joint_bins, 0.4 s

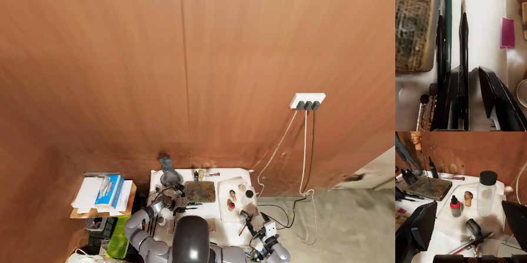R joints 15 -15 -70 -38 23 47 79, 171 -281 184, 90 37 -25, 37 -93 -6, 80. L joints -57 61 -71 2 -37 18 -42, 255 72 12, -1 -63 -78, -99 -8 7, 18. Camera -54 -10 1087, 65 1 -76, 1 -100 0

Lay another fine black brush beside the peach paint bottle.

128 128 128 128 128 128 128 255 129 126 127 130 129 126 130 59
